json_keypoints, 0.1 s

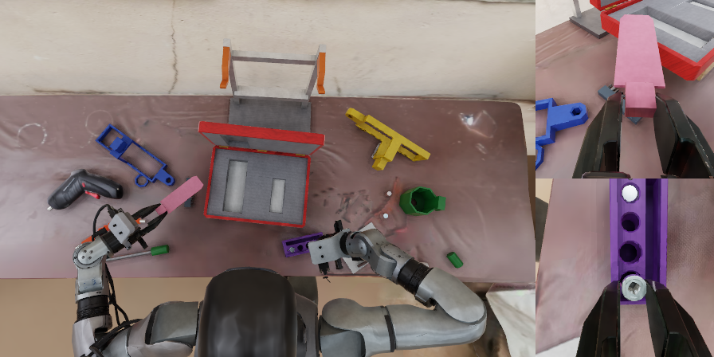R 135 -152 55, -5 41 -91, 97 23 5, 15. L 201 246 111, 62 -70 -35, -75 -66 -1, 20. Camera 158 2 860, 17 -1 -98, 4 -100 2
{"right": {"points": [141.7, -201.3, 164.1, 118.4, -156.3, 54.0, 152.4, -148.3, 55.6]}, "left": {"points": [126.5, 330.5, 153.7, 185.6, 233.2, 110.9, 215.6, 259.3, 111.4]}}

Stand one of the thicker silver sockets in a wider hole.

{"right": {"points": [143.8, -203.4, 162.3, 127.4, -156.6, 52.6, 146.9, -152.1, 53.4]}, "left": {"points": [126.5, 330.5, 153.6, 193.0, 239.7, 110.9, 208.1, 252.8, 111.2]}}
